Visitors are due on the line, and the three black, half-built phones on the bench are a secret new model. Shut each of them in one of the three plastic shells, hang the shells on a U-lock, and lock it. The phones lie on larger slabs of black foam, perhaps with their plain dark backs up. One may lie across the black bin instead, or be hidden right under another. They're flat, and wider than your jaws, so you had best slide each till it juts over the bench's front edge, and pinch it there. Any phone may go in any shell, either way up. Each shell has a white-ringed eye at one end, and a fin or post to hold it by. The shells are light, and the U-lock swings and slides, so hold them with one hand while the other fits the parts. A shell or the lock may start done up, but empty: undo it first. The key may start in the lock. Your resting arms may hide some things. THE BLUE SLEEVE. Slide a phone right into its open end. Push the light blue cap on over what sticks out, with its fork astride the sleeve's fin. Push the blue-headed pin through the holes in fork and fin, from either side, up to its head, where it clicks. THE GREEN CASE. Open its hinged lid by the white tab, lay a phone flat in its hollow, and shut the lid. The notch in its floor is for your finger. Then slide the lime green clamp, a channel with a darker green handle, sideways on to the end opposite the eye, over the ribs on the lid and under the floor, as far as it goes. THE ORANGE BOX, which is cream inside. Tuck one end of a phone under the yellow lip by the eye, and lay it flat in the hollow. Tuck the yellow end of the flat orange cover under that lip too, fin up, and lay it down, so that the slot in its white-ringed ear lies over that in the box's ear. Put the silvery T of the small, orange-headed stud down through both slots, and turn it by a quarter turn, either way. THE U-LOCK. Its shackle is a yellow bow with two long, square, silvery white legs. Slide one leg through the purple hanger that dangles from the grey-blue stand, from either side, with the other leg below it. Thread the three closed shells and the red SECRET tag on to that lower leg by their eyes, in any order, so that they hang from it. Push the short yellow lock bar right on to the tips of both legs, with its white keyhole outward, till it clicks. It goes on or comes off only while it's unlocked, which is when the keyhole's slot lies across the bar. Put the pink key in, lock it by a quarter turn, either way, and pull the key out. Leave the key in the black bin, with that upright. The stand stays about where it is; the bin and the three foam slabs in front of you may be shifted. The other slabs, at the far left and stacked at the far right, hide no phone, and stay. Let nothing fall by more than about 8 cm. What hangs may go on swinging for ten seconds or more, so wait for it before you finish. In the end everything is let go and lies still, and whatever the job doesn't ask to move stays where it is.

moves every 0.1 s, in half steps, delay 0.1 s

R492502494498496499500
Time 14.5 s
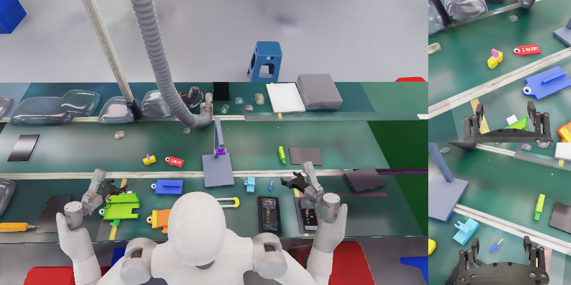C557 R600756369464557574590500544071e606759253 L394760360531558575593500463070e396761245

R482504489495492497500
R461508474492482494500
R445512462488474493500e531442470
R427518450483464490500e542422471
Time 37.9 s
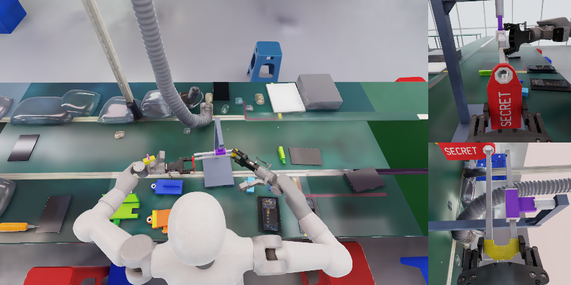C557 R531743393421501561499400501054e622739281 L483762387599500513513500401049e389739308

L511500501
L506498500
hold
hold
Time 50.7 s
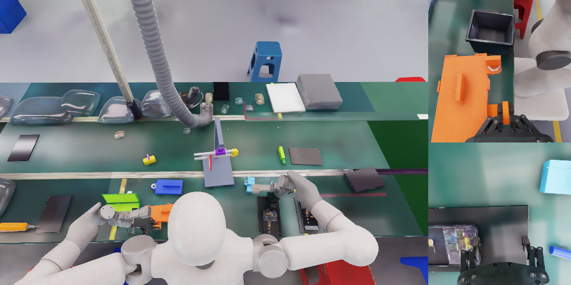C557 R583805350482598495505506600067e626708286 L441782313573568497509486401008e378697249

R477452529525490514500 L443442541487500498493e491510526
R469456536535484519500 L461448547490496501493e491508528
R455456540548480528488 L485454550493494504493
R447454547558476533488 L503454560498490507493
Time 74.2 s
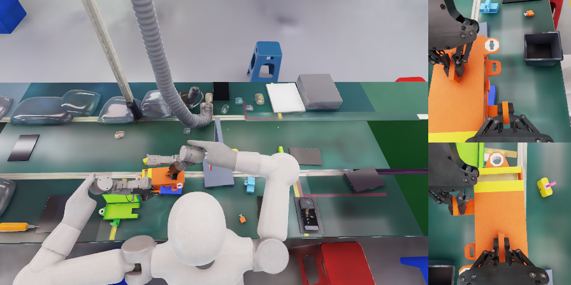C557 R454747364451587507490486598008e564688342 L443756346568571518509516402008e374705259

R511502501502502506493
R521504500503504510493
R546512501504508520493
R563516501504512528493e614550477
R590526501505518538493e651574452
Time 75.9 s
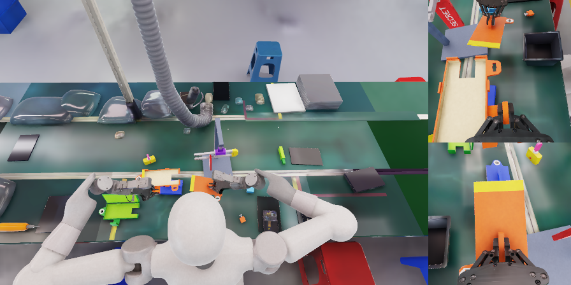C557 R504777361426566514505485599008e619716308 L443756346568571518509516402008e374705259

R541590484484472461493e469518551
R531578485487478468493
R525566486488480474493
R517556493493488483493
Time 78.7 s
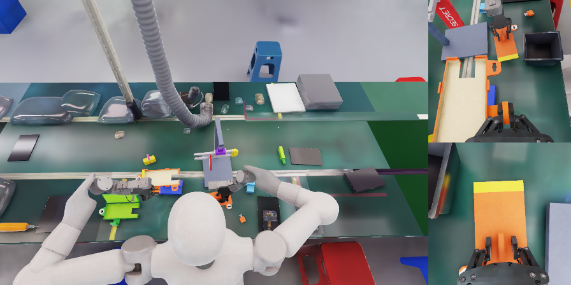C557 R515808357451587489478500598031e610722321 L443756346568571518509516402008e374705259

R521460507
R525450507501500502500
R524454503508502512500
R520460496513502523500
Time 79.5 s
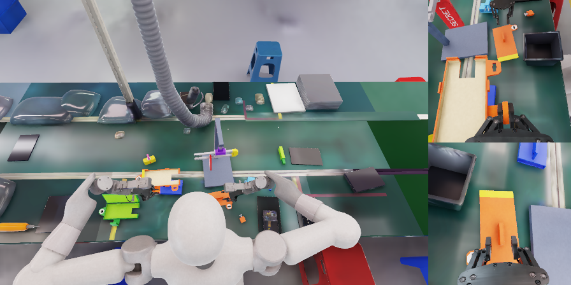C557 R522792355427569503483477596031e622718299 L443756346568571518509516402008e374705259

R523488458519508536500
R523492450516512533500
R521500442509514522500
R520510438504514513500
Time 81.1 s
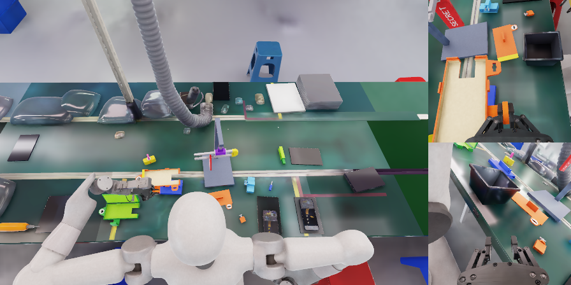C557 R540799294428523565551454573031e627720280 L443756346568571518509516402008e374705259

R531518447509522487500e499524417
R548518459514532477500e496494366
R575520472521542458500e489470332
R603524483528554440500e471452294
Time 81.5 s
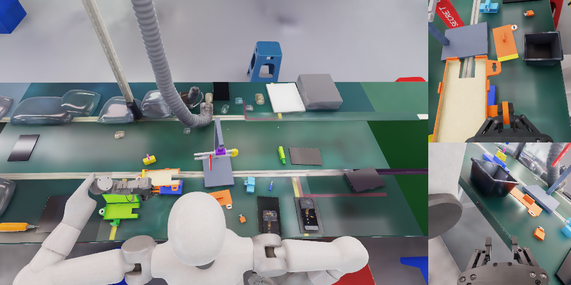C557 R541801288434521572556450566031e626728275 L443756346568571518509516402008e374705259

R636526494533564422500e454440276
R667530501537572404500e431432264
R691530505535576392500e406430263
R697526503532576389500e381442278
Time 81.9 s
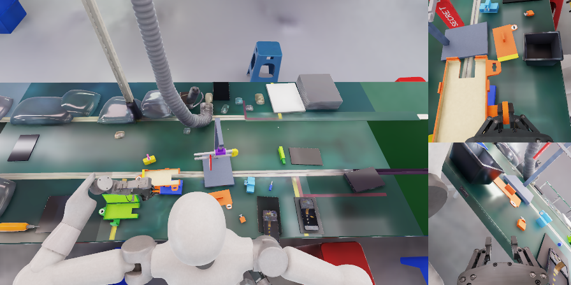C557 R548803291460518590556428540031e619728249 L443756346568571518509516402008e374705259

R677518499527568400500e367468316
R625512499522552431500e372508375
R570508511519534457500
R548506513516524468500
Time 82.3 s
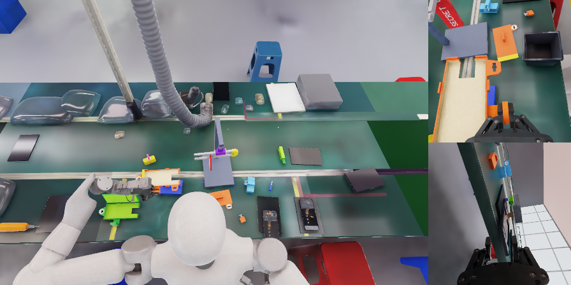C557 R574806291505511599517402510031e599724219 L443756346568571518509516402008e374705259

R531504512511516480500
R523502508506512486500
R512500505504506493500e466508485
R505500503e476504490
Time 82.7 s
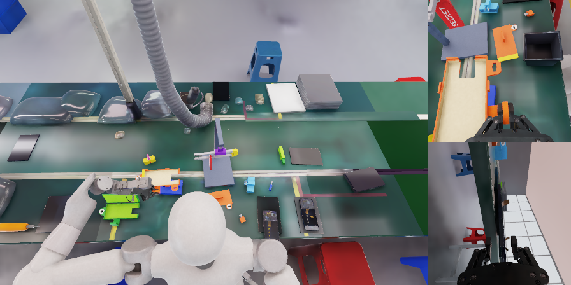C557 R581807294519501598501400500031e587730212 L443756346568571518509516402008e374705259

R504502501
hold
hold
R504500515
R506500527500504500500
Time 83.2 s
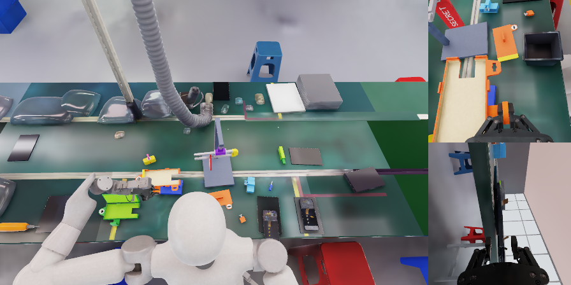C557 R582807294520500598500400500031e585731211 L443756346568571518509516402008e374705259

R507496538e479506492
R507496540e474506491
R509496533
R506496527
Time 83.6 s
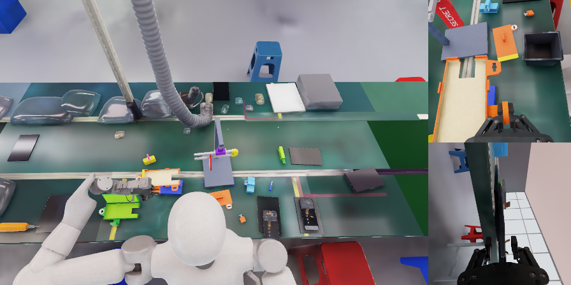C557 R583807301521501598500400501031e582732210 L443756346568571518509516402008e374705259

R503498516500500500469
R502498508500500500469e491500496
R501498504500500500481e491500496
R500500500500500500494
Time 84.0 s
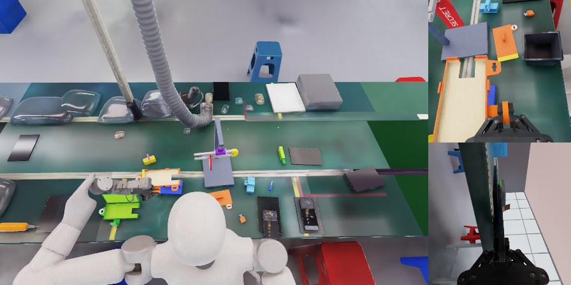C557 R584807303521500598500400500007e581733210 L443756346568571518509516402008e374705259

R500500500500500500494
R500500500500500500494
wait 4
R500486500
R500474500
R496464501502496499494
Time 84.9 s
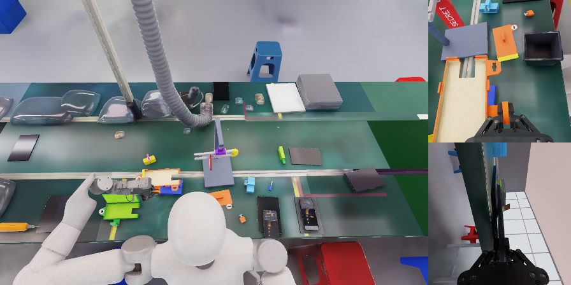C557 R584806303521501598500400501007e581732210 L443756346568571518509516402008e374705259

R492462500501492498494e490470488
R474466503507480496494e496480495
R461474503509472495494
R440476507514454492494
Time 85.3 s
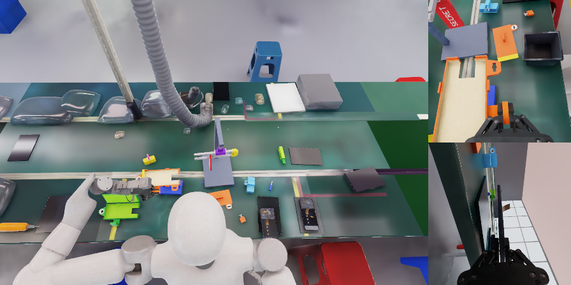C557 R579799304511497599499400498007e582727209 L443756346568571518509516402008e374705259

R423476508518442489494
R422474518518440489494e553512532
R422468527516440491494e554512536
R439462541515448494494
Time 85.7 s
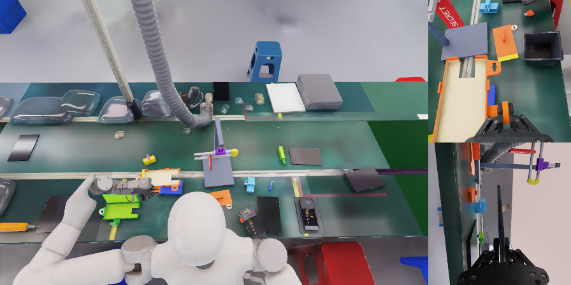C557 R563794306470488595495401485007e593728215 L443756346568571518509516402008e374705259

R448460550511454495494
R457452573508456498494
R463444588506458500494
R464434604506456500494
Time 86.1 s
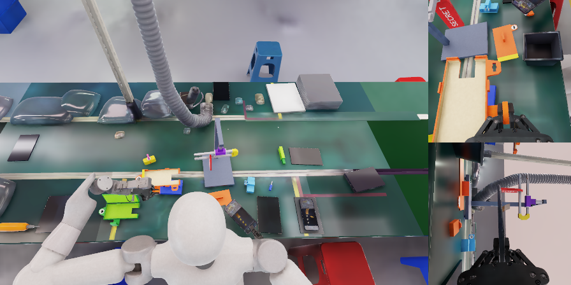C557 R553786318440484579499402479007e606729227 L443756346568571518509516402008e374705259

R461432611506454498494
R462428613508454498494e558522612
R462428613508454500494e549524627
R468434605508458500494
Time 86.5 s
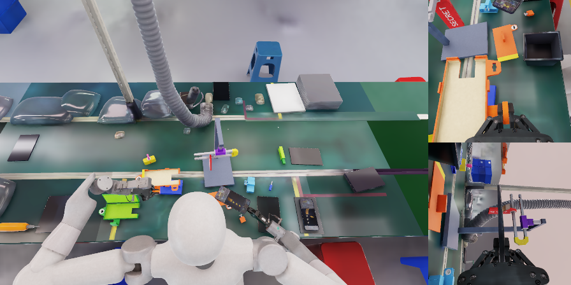C557 R546774340418483555506402479007e618732247 L443756346568571518509516402008e374705259

R472440596508462498494
R473448585506468498494
R473448579506472498494
R463452567504476499494
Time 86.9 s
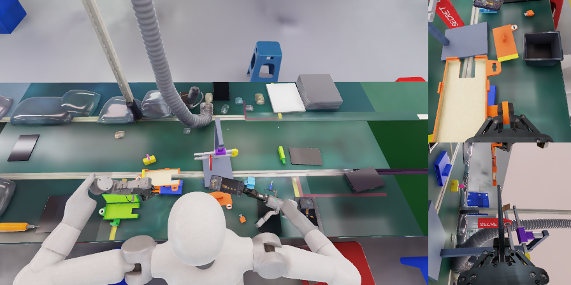C557 R540765356407483533511403480007e622737268 L443756346568571518509516402008e374705259

R454452557504480499494
R438460537502486499494
R426464524499490498494
R399470504496490495494e488510543
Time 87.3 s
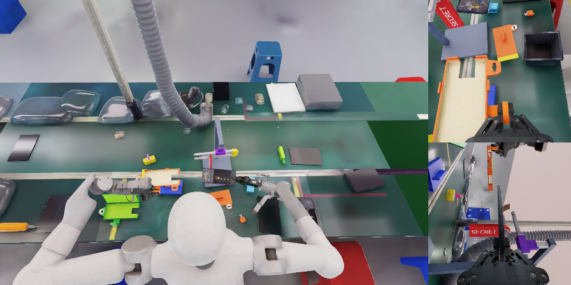C557 R529758367403486519511402483007e617749282 L443756346568571518509516402008e374705259

R380470497496492493494e486510546
R368472490495492489494
R364468490493492492494
R361466488493492492494
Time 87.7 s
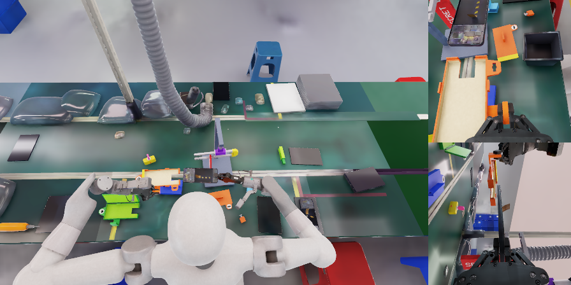C557 R505754368401495515504401489007e613753291 L443756346568571518509516402008e374705259

R361468488493492492494
R371468487496492493494
R380468489496492493494e425536564
R404472492496494495494e432530551
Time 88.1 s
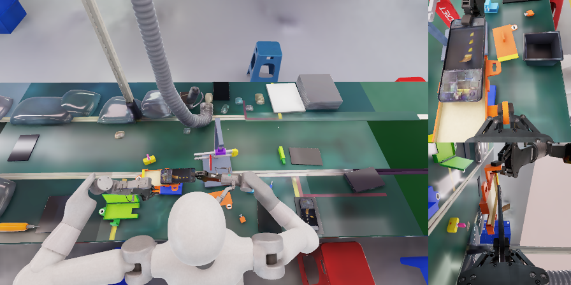C557 R478751366401504511496400495007e602760304 L443756346568571518509516402008e374705259

R423474493496496499494
R449486498
R467488495500496500494
R485494500
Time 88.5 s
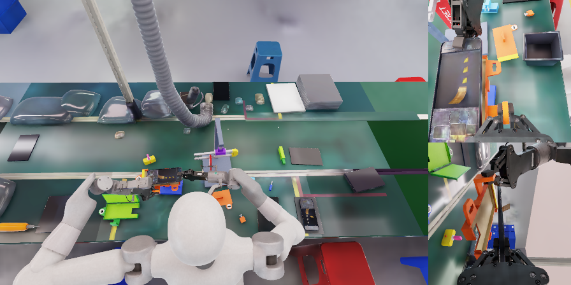C557 R464748365401506509493400497007e591764311 L443756346568571518509516402008e374705259

R494494500
R498496499
R498496499
R498496499
R498496499
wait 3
R500510500
R500520500502500501494
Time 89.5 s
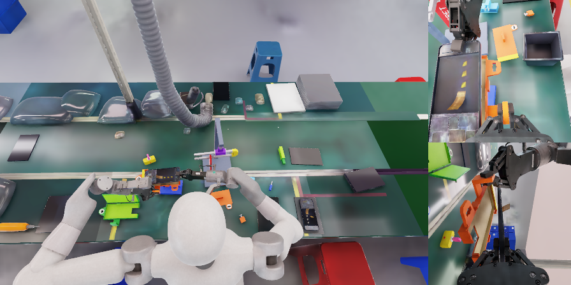C557 R463747365401506508493400497007e590764313 L443756346568571518509516402008e374705259

R500528500503500503494
R500526500
R500516506
R499506511
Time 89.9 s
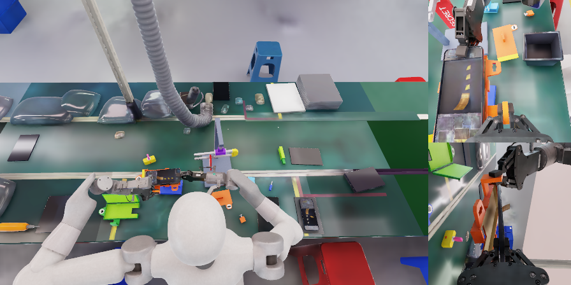C557 R463751366400505508495400495007e590765311 L443756346568571518509516402008e374705259

R500502508509500502494
R501504502517498501494
R500508500517500501494
R500508500518500503494
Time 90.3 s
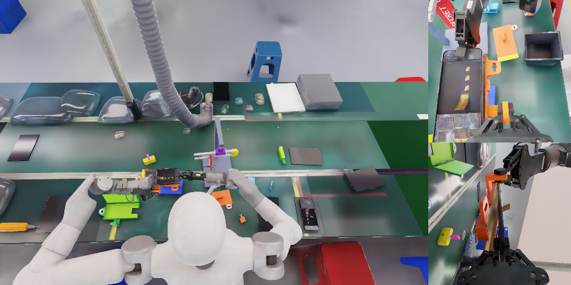C557 R462752366400504508495401487007e589765311 L443756346568571518510516402008e374705259

R491506498509500504494
R482506497
R480504495501500502494
R482504495
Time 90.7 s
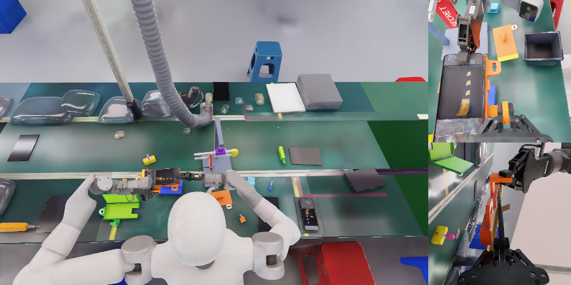C557 R460753366400501508497402481007e587767311 L443756346568571518510516402008e374705259

R489510499498498507494
R496518501498498513494
R499522502498498513494
R500522500497498511494
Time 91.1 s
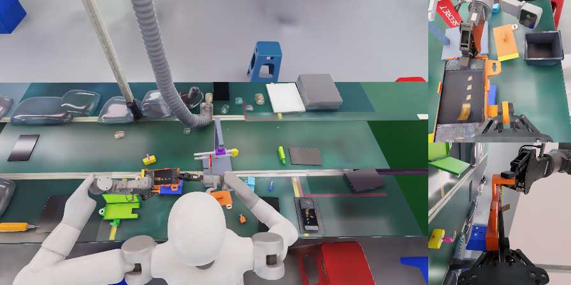C557 R459755366400495507503402481007e585769310 L443756346568571518510516402008e374705259

R500514500
R499508498
hold
hold
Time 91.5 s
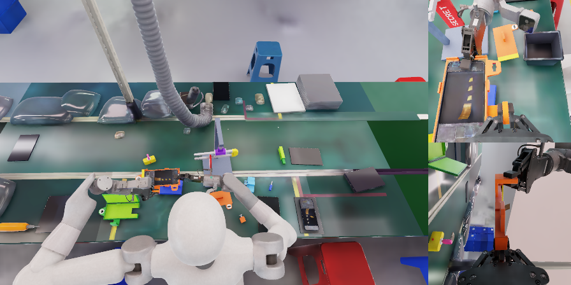C557 R459757367401492506507402482007e584770309 L443756346568571518510516402008e374705259

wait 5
R499500498500500500514
R500500500500500500511
R500500500500500500508
hold
hold
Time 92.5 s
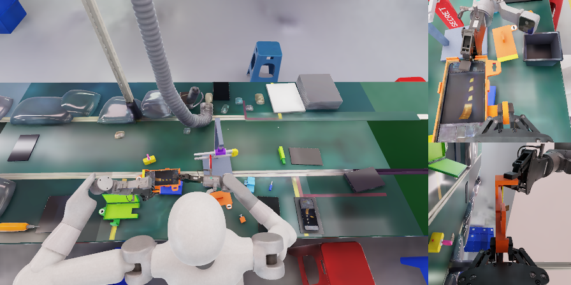C557 R458757366401491506507402482017e584770309 L443756346568571518509516402008e374705259

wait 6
R515502500
R529502500
R549504496499500498500
R561506495
R570512496488498489500
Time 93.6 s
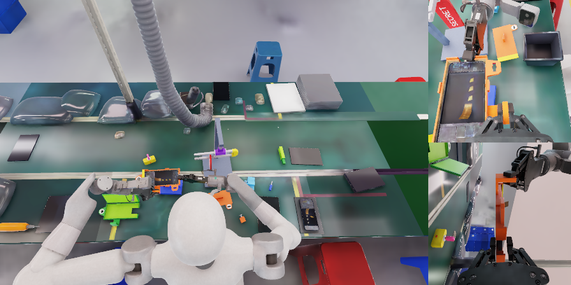C557 R466758366400492506507402482017e589768307 L443756346568571518509516402008e374705259

R572516496480496481500
R584520494473494470512 L506508500
R596522493467492464512 L511516501501502498493
R603524495465490460510 L525534501504504493493
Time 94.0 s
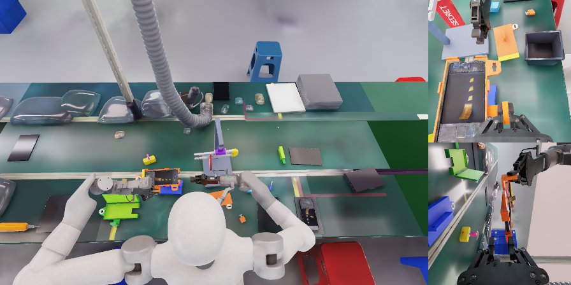C557 R482762364400509502491400501025e602759305 L443757347568571518510516402008e374706260

R601526496465490460500 L536548502505506490493
R593528498466496462500 L537550498504508491493
R585530498465500464500 L535544498504506493493
R572540498457508467500e522460496 L525530499503504495493
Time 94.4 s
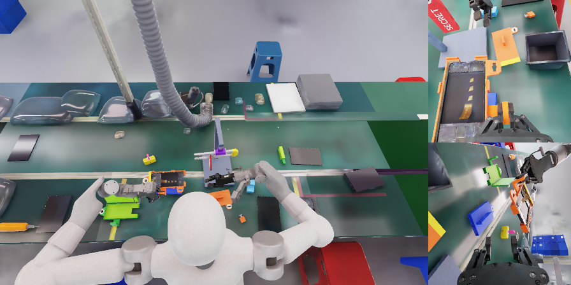C557 R502768362407534490465411527031e613743306 L449765348573566519507520402008e374708262

R562548499453518468500e516474491 L518518497501504496493
R546558493451526468500 L510508499
R538562493449532469500 L504502499
R530562487447534469500
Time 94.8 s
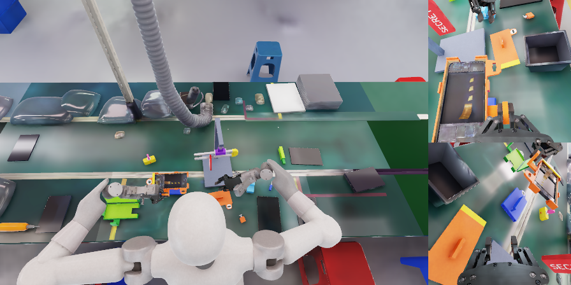C557 R514778362415551489454437562031e616737305 L452769347574564518506521402008e373710264

R526562488450534471500
R522560489452532472500
R522558489453532474500
R514546492461528480500
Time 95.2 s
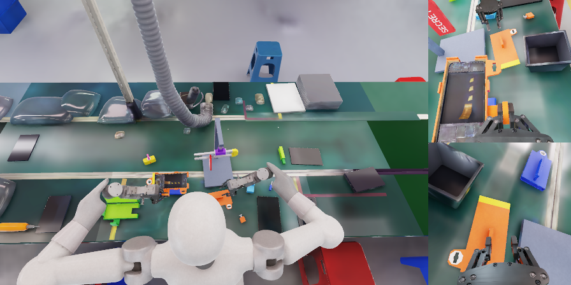C557 R520792360425565488465476590031e617736304 L452769347574564518506521402008e373710264

R510538493468522482500
R507524494478514488500
R503514495488508493500
R501506498495502497500
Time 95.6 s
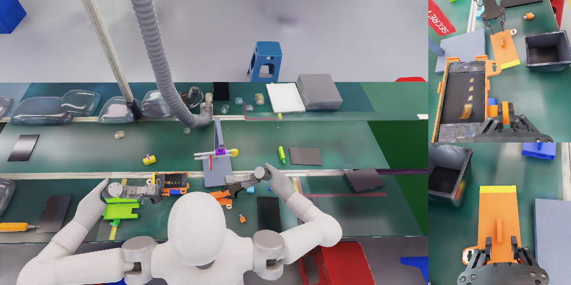C557 R522799359430570485477497597031e616737306 L452769347574564518506521402008e373710264

hold
R498498499
R497498497
R497498497
R498500499
hold
